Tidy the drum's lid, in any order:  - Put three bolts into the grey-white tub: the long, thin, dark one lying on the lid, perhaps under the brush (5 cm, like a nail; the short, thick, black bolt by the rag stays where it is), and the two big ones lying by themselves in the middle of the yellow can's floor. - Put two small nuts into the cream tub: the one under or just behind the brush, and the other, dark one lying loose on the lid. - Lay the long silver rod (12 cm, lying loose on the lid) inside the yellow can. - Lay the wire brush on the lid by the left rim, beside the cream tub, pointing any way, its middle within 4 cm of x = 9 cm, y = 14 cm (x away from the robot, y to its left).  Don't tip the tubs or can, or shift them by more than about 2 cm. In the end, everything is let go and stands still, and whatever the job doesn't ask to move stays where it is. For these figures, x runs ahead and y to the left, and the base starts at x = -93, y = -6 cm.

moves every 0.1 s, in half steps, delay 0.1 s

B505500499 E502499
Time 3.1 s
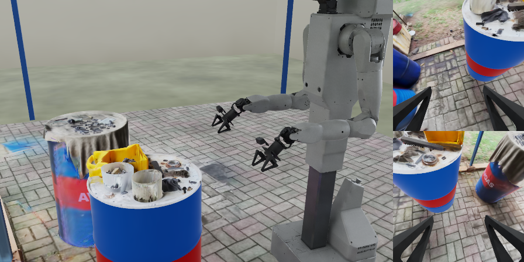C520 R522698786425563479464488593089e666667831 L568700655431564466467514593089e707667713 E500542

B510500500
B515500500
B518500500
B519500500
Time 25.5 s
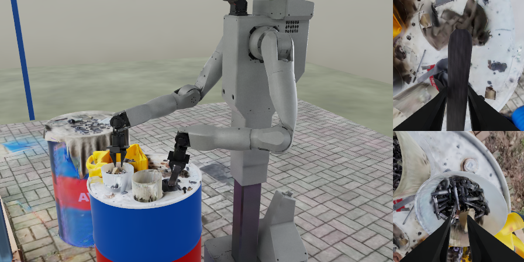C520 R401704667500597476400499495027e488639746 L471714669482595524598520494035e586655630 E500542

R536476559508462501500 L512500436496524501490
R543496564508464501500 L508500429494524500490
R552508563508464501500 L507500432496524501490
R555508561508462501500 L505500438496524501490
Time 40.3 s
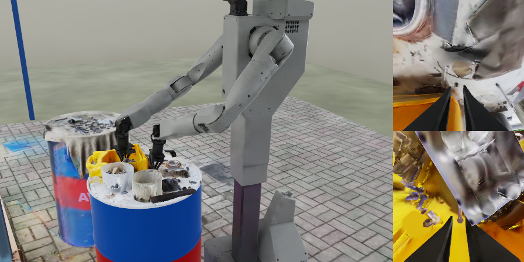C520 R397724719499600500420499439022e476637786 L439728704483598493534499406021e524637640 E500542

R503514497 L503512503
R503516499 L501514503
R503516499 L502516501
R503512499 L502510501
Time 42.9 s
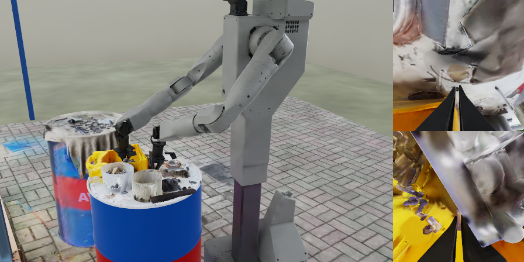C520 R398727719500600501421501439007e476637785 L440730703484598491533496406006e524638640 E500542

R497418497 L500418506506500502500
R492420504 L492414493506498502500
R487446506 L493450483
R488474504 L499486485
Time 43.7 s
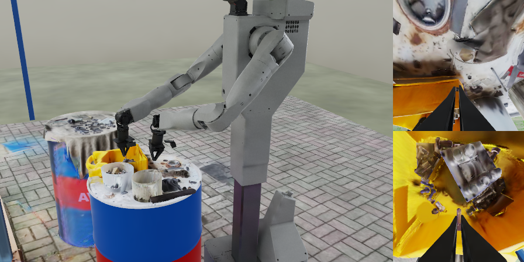C520 R398714718498600500421499438007e474635792 L439715707483598496533502406006e523634635 E500542

R497494501
R497496501
hold
hold
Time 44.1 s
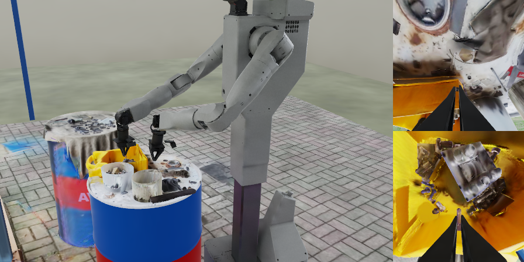C520 R398713718499600500421499439007e474635791 L439715706483598496533502406006e523634634 E500542

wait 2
R501478473495506496500 L501476490
R501456448490514492500 L500452481499500497500
R498446427486518493500 L496448469
R498446421485516495500 L487450464500500500500
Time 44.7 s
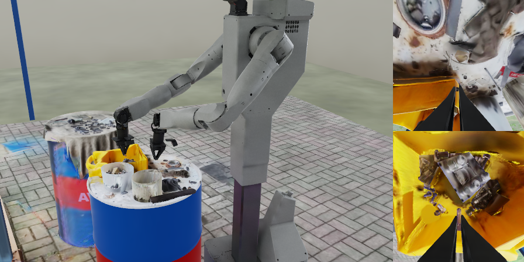C520 R398709714503600497416501445007e474634789 L441711704485599496534501406006e524633632 E500542

R502454427486514493500 L493458459501500498500
R503474455493508495500 L498476474
R501488454492510497500 L498482470501500498500
R501492437489516494500 L499482461
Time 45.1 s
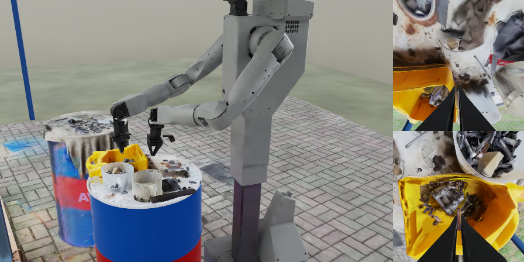C520 R398701701506599488412499453007e473634782 L439704697486599496534501406006e524629626 E500542

R501492424486518493500 L498478451501502496500
R505492443491508497500 L495484460
R504494440490508499500 L491488459
R500496432486516497500 L497494454501500498500
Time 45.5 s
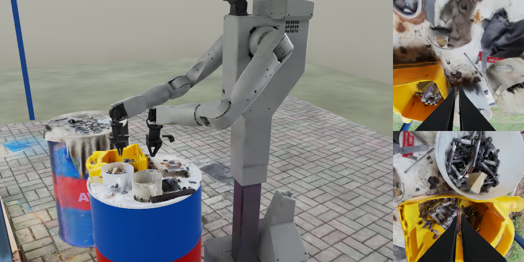C520 R399701690508598480408500462007e473634774 L439701689488599496534500406006e526627621 E500542

R497498425485520495500 L498494446
R503500450491510497500 L497496459
R508516446491508497500 L496496456501500498500
R504530440486514497500 L496494452
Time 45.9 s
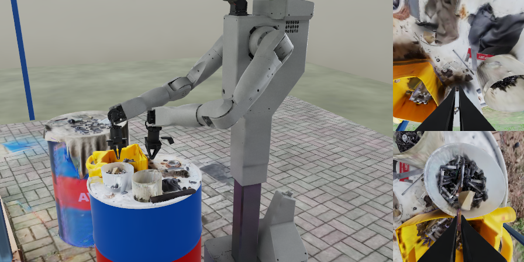C520 R398701678508595471404500472007e475634765 L440701681490599496534500406006e528625617 E500542

R503542437487520495500 L494494445503500497500
R508542446487516495500 L493498428
R511542455489512496500 L492498419499498496500
R509534474492508497500 L495498437
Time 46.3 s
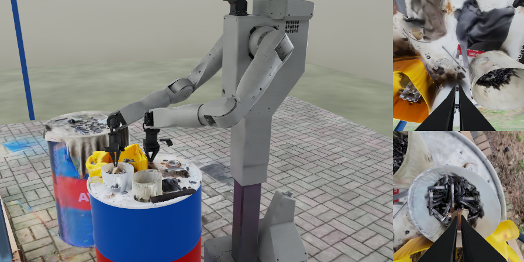C520 R397707668506592461401499484007e477634756 L439701671492600498533501405006e531623613 E500542

R507524486 L495504441501500496500
R501518492 L496514439
R498510493 L496512450
R499502497499502502517 L498526446499498496500
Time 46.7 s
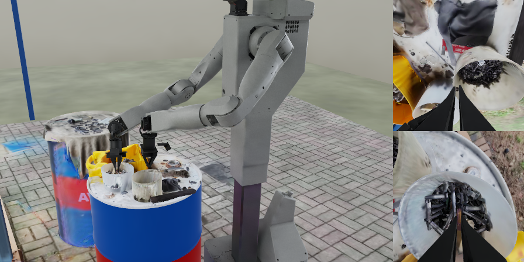C520 R399713666506591459401501486007e479634751 L439702659495600499533501406006e533620609 E500542

R496490494497500501517 L496540450
R498492495497500501511 L496532463
R509482510508492503500 L500542475499500496500e488494504
R522468522513482505500 L500558481502502494500e482496511
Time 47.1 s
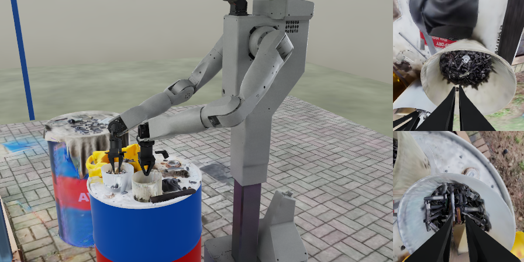C520 R399711665506591459401500486022e479634752 L438709649496600498534500406006e534620608 E500542

R514474515509486505500 L496538480
R514474528513486506500 L488520492
R532468541521478505500 L491526501503502499500
R542462544523470508500 L496528501
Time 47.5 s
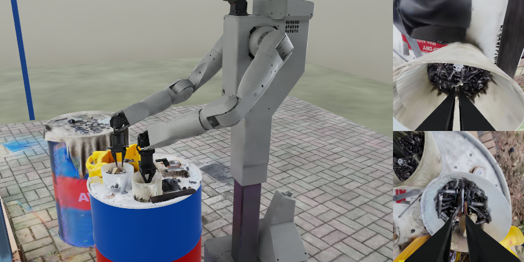C520 R404705668508594468403500474022e478635758 L439717644499600499534499406006e532620609 E500542

R535466544521470512500 L498522499e487494506
R538482549521472512500 L501512504500500500516e489490500
R542490551521472512500 L494496506500500500516
R544496551521472514500 L485456505501500503511
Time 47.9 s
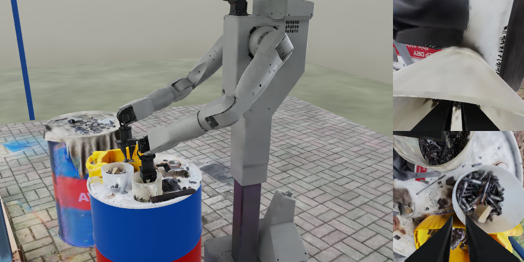C520 R413700677507599485411500455022e476636770 L440722644501600499534498406016e531620610 E500542

R544498551521472514500 L489430507
R527500533512484508500e488488540 L492446510
R522502529510486508500e487488538 L496446492
R522498533511482512500 L504438482
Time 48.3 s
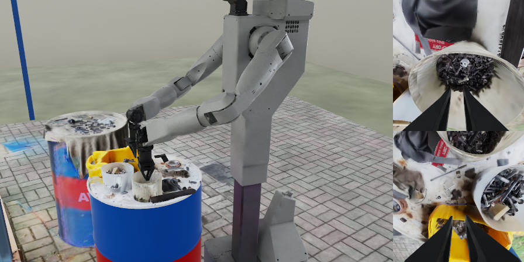C520 R423700684503600498419501441022e475636780 L438711647500600500533500406021e530616607 E500542

R523492531510480514500 L506430487
R527498533511480512500 L510436472501500503529
R531508534513480511500 L517440457501500503529
R529510533513480511500e486482533 L527454448500500500516e530458456
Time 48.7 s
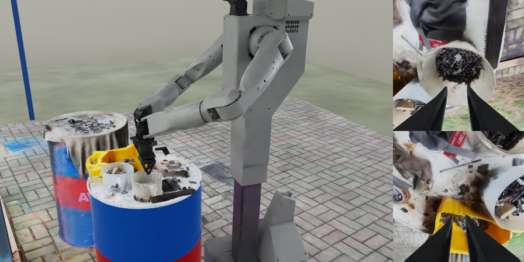C520 R428700690494600505428499431022e474635786 L440700643499600500533500406041e534611601 E500542

R522524527511480512500e489484526 L531464441e534458457
R512536521510480514500 L531466441
R507542517510482514500 L528464444
R509558510509484510500 L532470444
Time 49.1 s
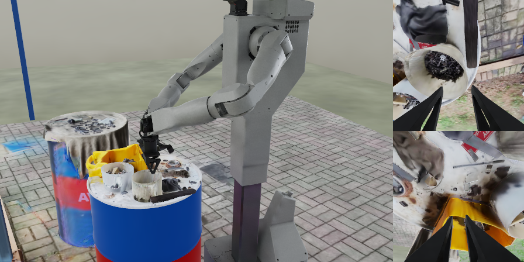C520 R433706695485598511438499422022e473634791 L447694632500600499533499406049e541604593 E500542

R505562504506488508500 L531474447
R501558504506490508500 L526476456
R509550499505490504500 L519480464
R508530496501494503500 L509486480
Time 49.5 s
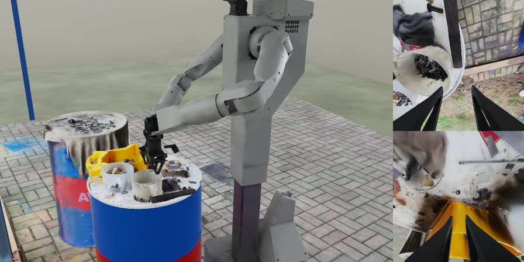C520 R432717698478596515444500417022e475635790 L453690622501600499534499406049e549600588 E500542

R504522495501494503500 L507488486
R500522500503494503500 L506488487
R500524500503496503500 L506488487
R504522499 L505490485
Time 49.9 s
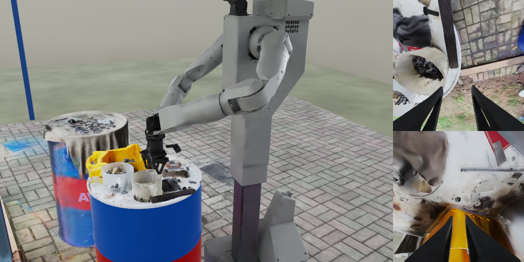C520 R432721697476596515447500415022e476637788 L455688619501600500534499406049e552599586 E500542

R506520496499496502500 L504492489
R504520499501494503500 L503492491
R504520501503494503500 L505490491e505484493
R504518501 L503490491e505484493
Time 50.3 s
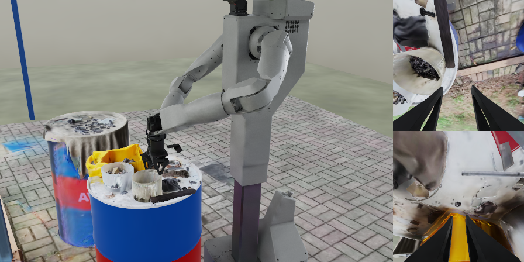C520 R432724697474595516448500414022e477638787 L456687617501600500534500406049e553598585 E500542

R503510497 L498490493
R503506499 L494492498
R503504499 L497498503
R503504499 L497498503
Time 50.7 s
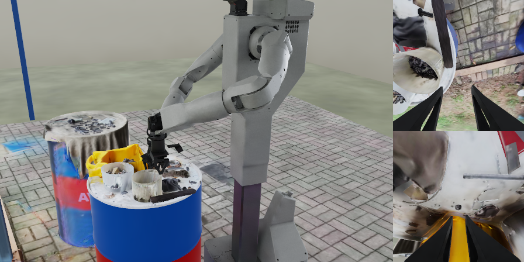C520 R432725697473595516449500414022e477638786 L457686615500600499534499406049e554596584 E500542

R503504499
R503502499
hold
hold
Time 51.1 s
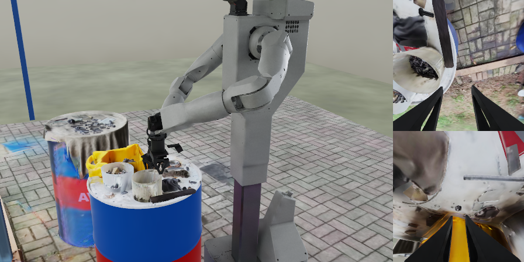C520 R433726697473595516449500414022e477638786 L457686615500600500534500406049e554596584 E500542

hold
R509502499500502500500
R517504500500504500500
R515512499
R509516499
R503516499
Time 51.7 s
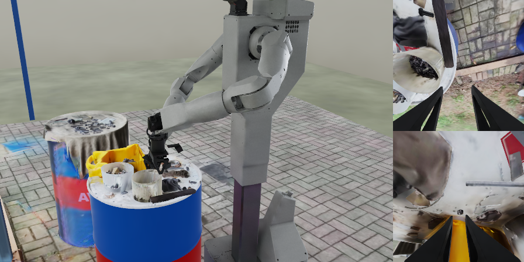C520 R434727697473595516448500415022e478639786 L457686615500600500534500406049e554596584 E500542

R499512502
R499512502
R500512500
R501514498
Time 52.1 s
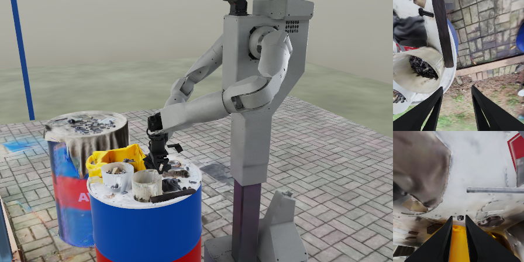C520 R434730697473595516448500415022e479640785 L457686615500600500534500406049e554596584 E500542

R503510499
R501508498
R501510498
R500510500
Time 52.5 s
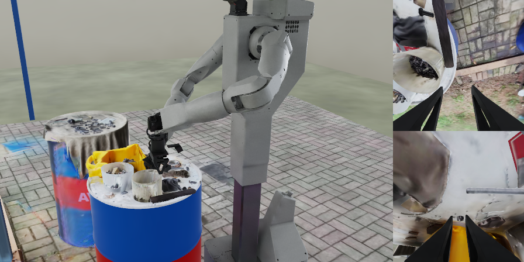C520 R434730697473595517448501415022e479640784 L457686615500600500534500406049e554596584 E500542

R500508500
R501508498
R500510500
R500510500
R501510498498500499495
R501510498498500499495
R502510501498500499494
R503508503498500499494
R503508503500500500494
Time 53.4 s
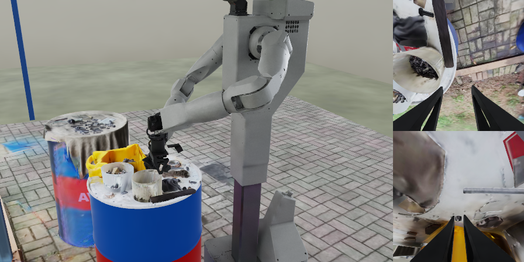C520 R434730696473595516448500415014e479640784 L457686615500600500534500406049e554596584 E500542

R507508505501500498495
R506508506501500498495
R506508508501500498495
R506508506501500498495
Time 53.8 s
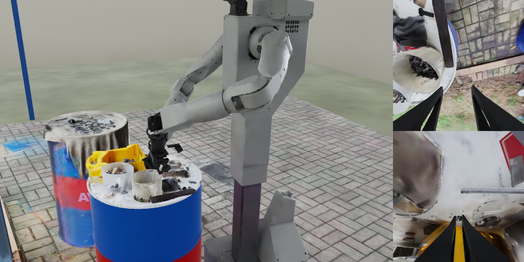C520 R434730696472595515448499415010e479640784 L457686615500600500534500406049e554596584 E500542

R507472505501500498507
R508438503
R501416503
R484406497496502505500
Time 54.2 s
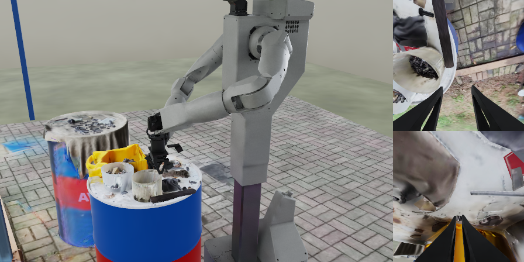C520 R438726697475595517449502414010e478639787 L457686615500600500534500406049e554596584 E500542

R479434495496502505500
R482466496
R489488500
R496492501
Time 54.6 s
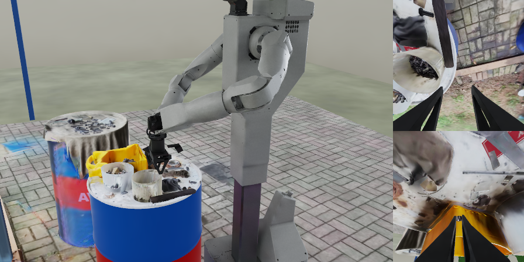C520 R435716696473595515448499415010e475636790 L457686615500600500534500406049e554596584 E500542

R496492499
R496492499
R496494499
R496494499
R496496499
hold
R501474473497488497500
R503450448496476492500
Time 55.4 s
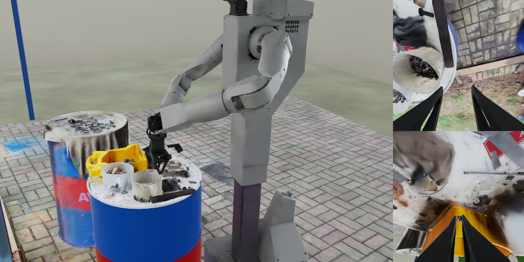C520 R436716697474595515449500414010e474635789 L457686615500600500534500406049e554596584 E500542

R502430422495468490500
R497420404493464491500
R502440403493466491500
R502464414494470492500
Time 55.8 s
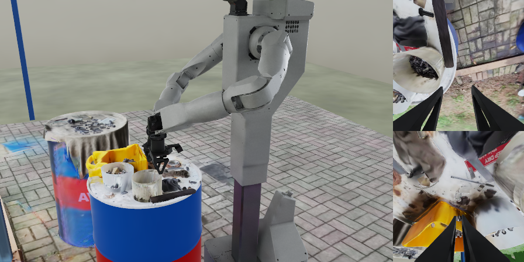C520 R436705683478597508469501405010e471631783 L457686615500600500534500406049e554596584 E500542

R502482429496476492500
R503490429497476490500
R505494424497474490500
R504496423498476493500
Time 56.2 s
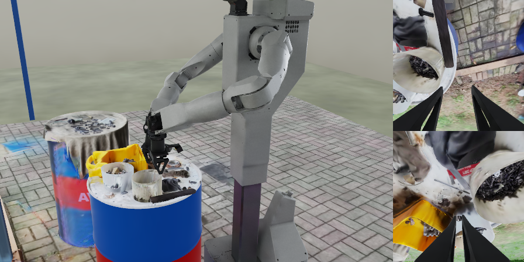C520 R437701670484599502487500401010e469629772 L457686615500600500534500406049e554596584 E500542

R504502421499474491500
R508516422500470489500
R507518439499476491500
R506532451500478494500
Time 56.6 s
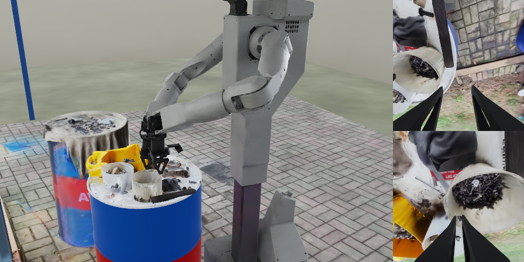C520 R438703656491600500506500400010e470627758 L457686615500600500534500406049e554596584 E500542

R504550457501476492500
R501562466503478491500
R502556471503478492500
R504552470501476492500
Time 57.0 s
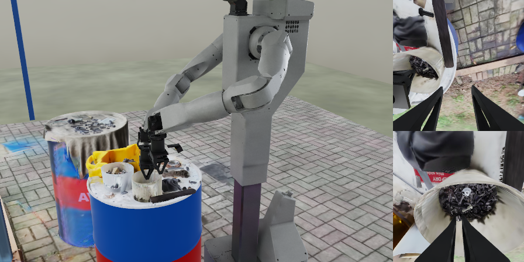C520 R438714649497600499523500403010e474627747 L457686615500600500534500406049e554596584 E500542

R506536477499484496500
R502518482
R503502486498500499514
R497500501502500501512
